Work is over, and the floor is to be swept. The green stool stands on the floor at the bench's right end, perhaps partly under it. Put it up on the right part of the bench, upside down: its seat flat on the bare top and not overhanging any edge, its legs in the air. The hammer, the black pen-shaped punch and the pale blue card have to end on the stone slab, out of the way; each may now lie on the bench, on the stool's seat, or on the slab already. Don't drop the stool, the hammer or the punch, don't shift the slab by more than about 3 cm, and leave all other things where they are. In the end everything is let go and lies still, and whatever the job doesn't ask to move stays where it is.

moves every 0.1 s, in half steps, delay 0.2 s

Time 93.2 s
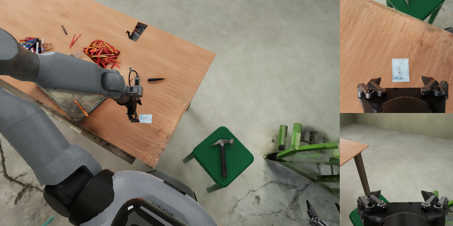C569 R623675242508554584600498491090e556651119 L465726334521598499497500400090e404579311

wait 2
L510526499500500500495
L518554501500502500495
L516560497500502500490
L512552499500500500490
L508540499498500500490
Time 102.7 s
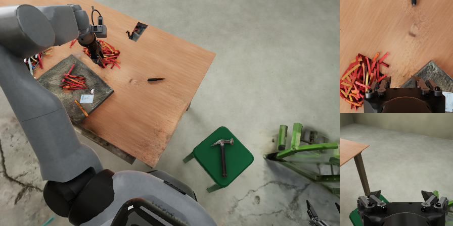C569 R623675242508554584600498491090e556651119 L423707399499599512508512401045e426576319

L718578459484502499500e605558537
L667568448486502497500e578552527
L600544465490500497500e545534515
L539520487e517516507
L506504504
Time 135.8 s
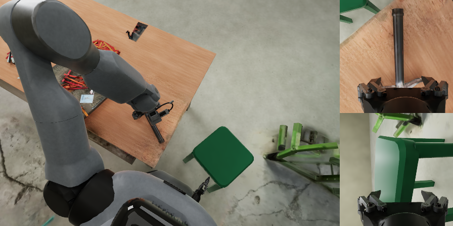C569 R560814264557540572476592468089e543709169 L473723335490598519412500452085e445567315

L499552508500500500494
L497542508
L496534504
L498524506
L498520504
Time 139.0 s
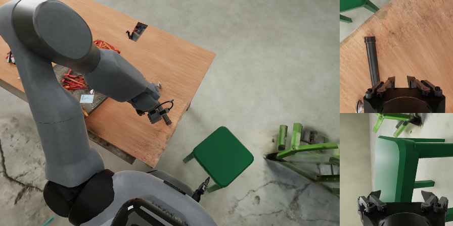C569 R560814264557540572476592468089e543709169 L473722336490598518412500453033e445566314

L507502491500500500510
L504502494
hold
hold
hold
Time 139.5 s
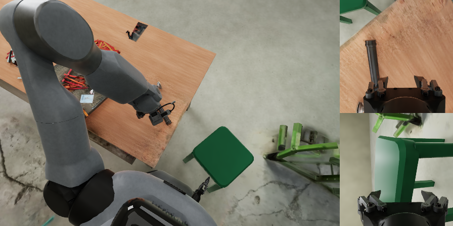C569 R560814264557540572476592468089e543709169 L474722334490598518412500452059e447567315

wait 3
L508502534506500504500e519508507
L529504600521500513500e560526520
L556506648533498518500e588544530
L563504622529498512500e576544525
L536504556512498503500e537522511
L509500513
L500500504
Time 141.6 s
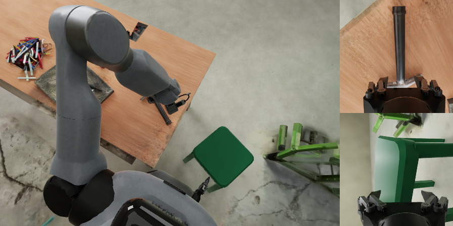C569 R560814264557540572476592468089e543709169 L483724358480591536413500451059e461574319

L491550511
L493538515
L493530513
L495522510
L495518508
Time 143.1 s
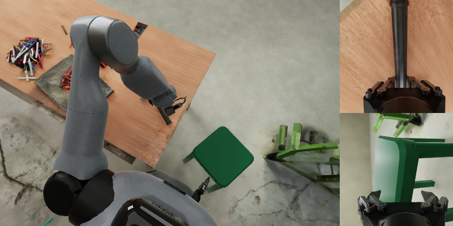C569 R560814264557540572476592468089e543709169 L481738361480591536413500451027e463585326

L505404508
L504436506
L502474506
L498496500
L500496502
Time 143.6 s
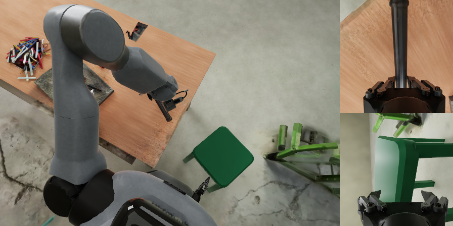C569 R560814264557540572476592468089e543709169 L481723361481591536413501451027e458574320

L502494504
L502494504
L502494504
L502494504
L502494504
L502496504
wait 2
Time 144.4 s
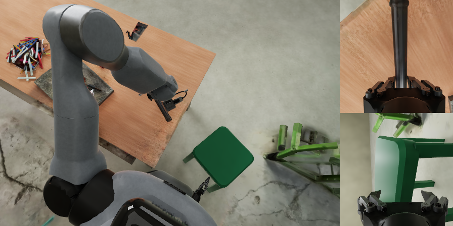C569 R560814264557540572476592468090e543709169 L481723361481591536413501451027e458573320

hold
L495496516e496498500
L480490558506500496490e478498502
L452478616513498491490e454498505
L415464664521496488490e430498505
L369456688523496488490e412500504
L317452689524496492490e400506501
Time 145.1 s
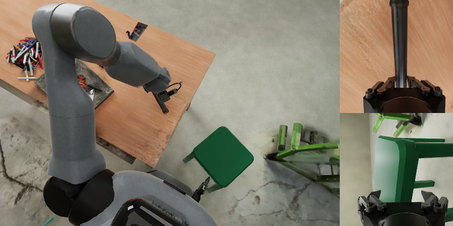C569 R560814264557540572476592468090e543709169 L475721375485590541412507453027e451573320

L263454669520496499490e390512498
L222462632514496503490e385518492
L197478579507496508490e385526486
L185498522499496510490e389532484
L195518471491496511490e396538479
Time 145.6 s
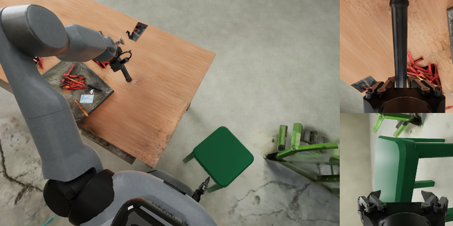C569 R560814264557540572476592468090e543709169 L423712414490584553412517456027e425577319

L218530429483494511490e406540478
L259534405481494509490e420540477
L309530403482496507490e438534480
L360524418484496505490e457528485
L416512450490496503490e475518492
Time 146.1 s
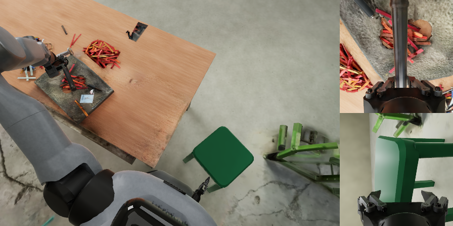C569 R560814264557540572476592468090e543709169 L356720399482589541412504453027e401586315

L467498488e492506497
L494492506
L498494506
L498494504
L498494504
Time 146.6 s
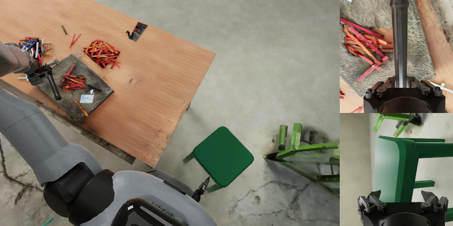C569 R560814264557540572476592468090e543709169 L341723389480592535413500451027e396589313

L498496504
L498496504
L498496504
L498496504
L498496504
L496496502
L498496502
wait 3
L498518500
L498538500
L498544496
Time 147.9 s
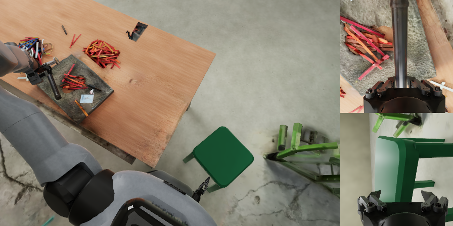C569 R560814264557540572476592468090e543709169 L341723390480591536413500451027e396590313

L498536498
L498524502
L498520502
L498512500500500500523
L498506500500500502523
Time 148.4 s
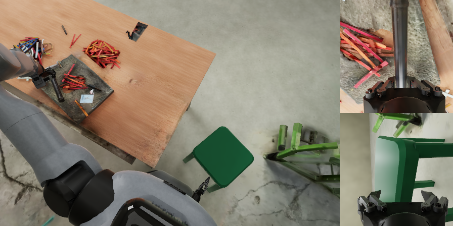C569 R560814264557540572476592468090e543709169 L341731390480591535413500451027e393595314

L498502500500500502520
L503508492498500498506
L501510488
L501508490
L501508488
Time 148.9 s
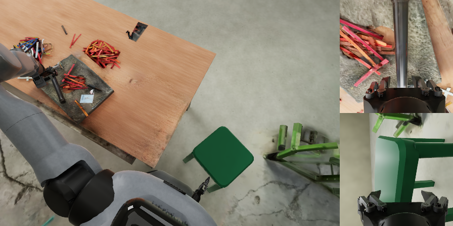C569 R560814264557540572476592468090e543709169 L341731392480591537413500451048e393596314

L501508488
L505480484
L509452481
L512432477498500500540
L512428471498500500540
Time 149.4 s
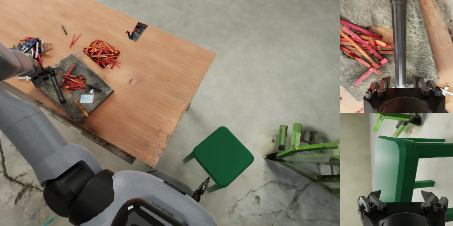C569 R560814264557540572476592468090e543709169 L341727391480591536413500451048e394593314

L510462475498500498530
L505496482498498498511
L505514482
L505512488
L503510488
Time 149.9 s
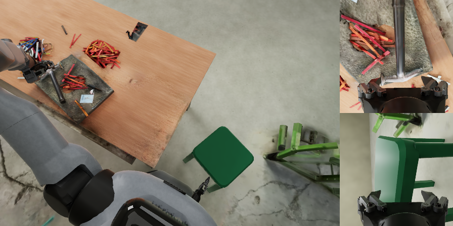C569 R560814264557540572476592468090e543709169 L342715389479591537413500451089e399583311

L503510488
L503510488
L505510490
L505510490
L503508492
L503508492
L503508492
L502506496
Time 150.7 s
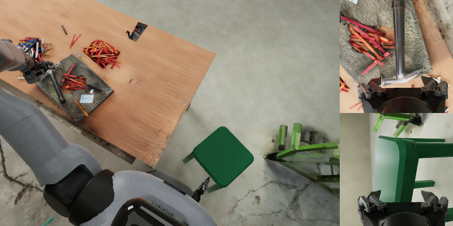C569 R560814264557540572476592468090e543709169 L342715388479591537413500451089e399583311

hold
hold
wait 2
R509504509
R515510517
R520512523
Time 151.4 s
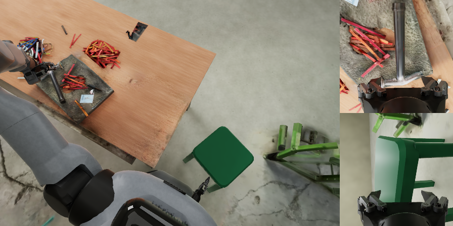C569 R560814264556540572476592468090e543709169 L343716387480591536413500451089e399583311

R519512521
R517510517
R517510517
R517512521
R520512523
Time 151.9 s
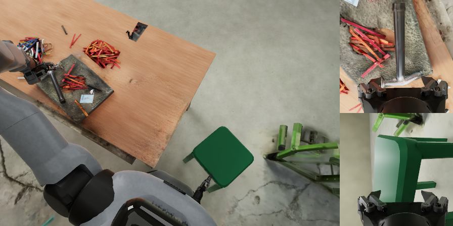C569 R564816269556540572476592468090e544710174 L343716387480591536413500451089e399583311

R520512523
R519514521
R519514521
R519512521
R513508515
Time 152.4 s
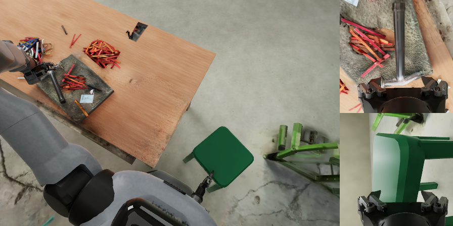C569 R568819274556540572476592468090e545712179 L343716387480591536413500451089e399583311

R513510515
R513512517
R520512523
R520512523
R517512521
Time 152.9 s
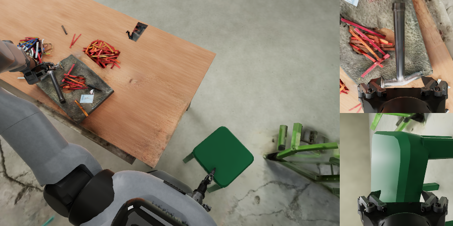C569 R572822279556540572476592468090e545713185 L343716387480591536413500451089e399583311

R517514519
R517514521
R517510519
R511506509498502500460
R504504502498502500460
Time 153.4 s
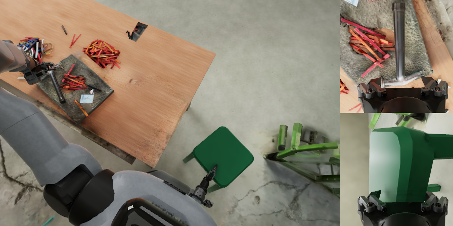C569 R576825284556540572476592468090e545714192 L343716387480591536413500451089e399583311

R500500500500500500460
R500502500500500500460
R500502500500500500460
R502490504
R507478508502500498490
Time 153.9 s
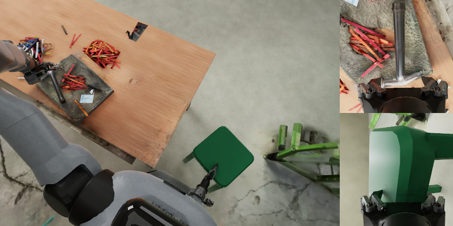C569 R577825285557540572476592468082e545715193 L343716387480591536413500451089e399583311

R507470510506500496490e505498482
R503470512506500496460
R503480508504500498460
R503478508506500498460
R505474510506500496460
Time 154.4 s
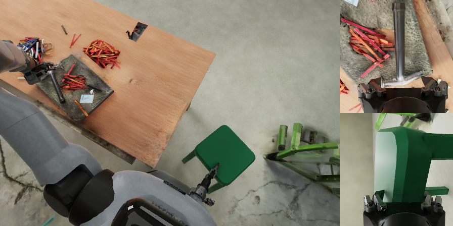C569 R578820286558537573478593470073e546714190 L343716387480591536413500451089e399583311

R505468512506500496460
R507466514508500495460
R505466512508500495460
R505466512508498495460
R505468512508498495460
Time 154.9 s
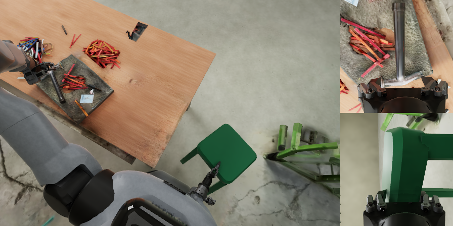C569 R580814288559532574481595474063e547714188 L343716387480591536413500451089e399583311

R505468514506500496460
R503468514506500496460
R505466516508500495460
R507464514508500495460
R507462514508498493460
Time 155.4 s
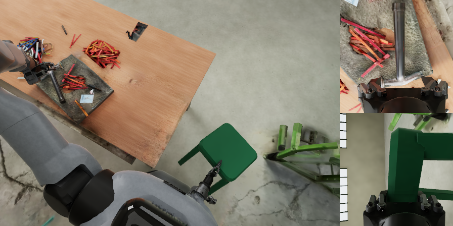C569 R581808290560527575484596478054e549713186 L343716387480591536413500451089e399583311

R507456518508498493460
R508450524510498493460
R504458524510498495490
R499470520508500497490
R501478514506500498490
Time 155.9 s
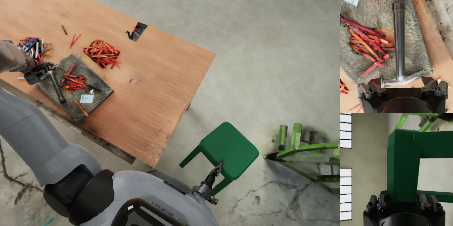C569 R582803290561524576486597480053e551712183 L343716387480591536413500451089e399583311

R501478514506500498490
R501478514506500498490
R503478514506500498490
R503480514506500498490
R503480514506500498490
R503480514506500496490
R503480514506500496490
R503478516508498497490
R503474518508498497490
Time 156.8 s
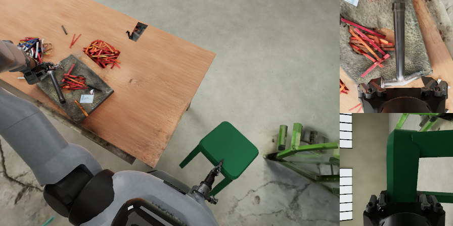C569 R582803290561524576486597480053e550712183 L343716387480591536413500451089e399583311

R505474516506500496490
R505476516506500496490
R503478516506498498490
R503478516506498498490
R503478516506500498490
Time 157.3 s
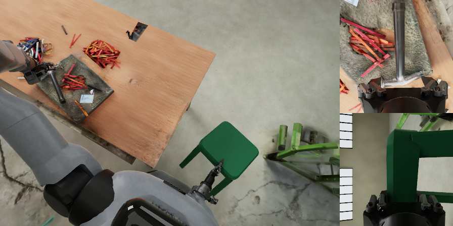C569 R582802290561524576486597480053e550712183 L343716387480591536413500451089e399583311

R499478516506500498490
R499478516506500498490
R501478516506500498490
R501480516506498498490
R501480516506498498490
R501482514506500498490
R501482512506500498490
R503482512506500498490
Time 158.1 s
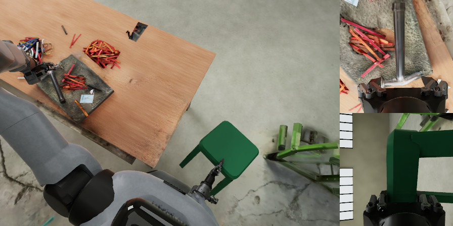C569 R582802291561524576486597481053e551712183 L343716387480591536413500451089e399583311

R503484510
R505484510
R503486510
R503486510
R503486510
R503484512
R505484512
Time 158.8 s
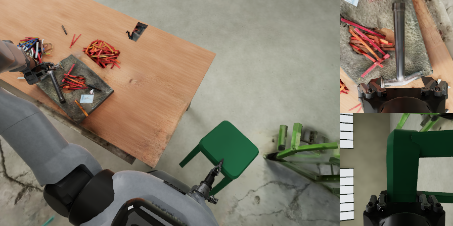C569 R582802291561523576486597481053e550712183 L343716387480591536413500451089e399583311

R505472514508498495490
R505460518510498493490
R505452520511498491490
R503452518511500491490
R503456516509500491490
R505456516509498491490
R505454518512498493490
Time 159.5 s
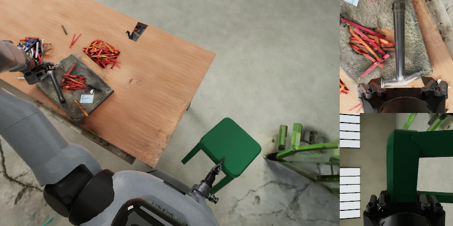C569 R583796293561517577490598486053e551712183 L343716387480591536413500451089e399583311

R505452518512498493490
R501462514510500493490
R503462512510500493490
R503460512510500493490
R503454514511498491490
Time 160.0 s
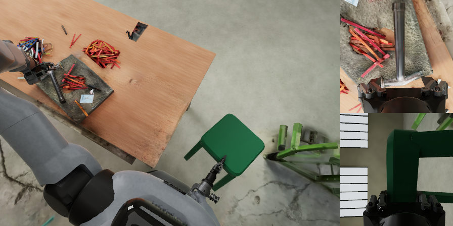C569 R583789295562511578494599491053e552712182 L343716387480591536413500451089e399583311

R505450516511498491490
R505452516509498491490
R505450516511500491490
R503450514511500491490
R503452514511498491490
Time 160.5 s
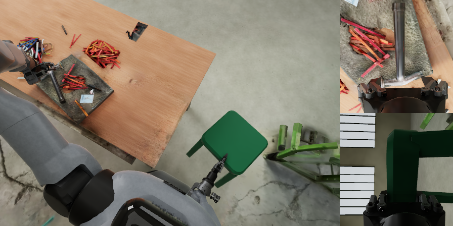C569 R584782296562504579499600495053e552712181 L343716387480591536413500451089e399583311

R501462512510498493490
R503460512510498493490
R503456512510500493490
R503448514511500491490
R503448514511498491490
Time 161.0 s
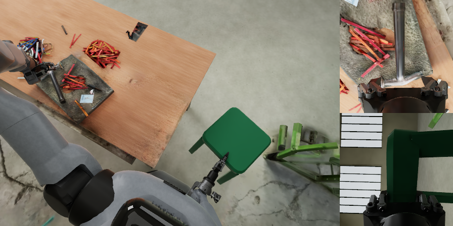C569 R584776297562498579503600500053e553711181 L343716387480591536413500451089e399583311

R503450512511498491490
R503450512511500489490
R503450512511500491490
R503448514511498491490
R501456512510498493490
